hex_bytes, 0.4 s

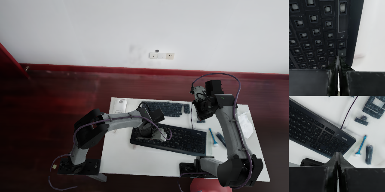R 296 806 357, -13 94 31, 92 0 39, 0. L 5 958 294, 13 98 -14, -19 -11 -97, 0. Camera 988, 2 86 51, 100 -2 0

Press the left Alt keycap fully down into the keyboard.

800800800800800800FFF7C97F48687C97AE7EDFFF
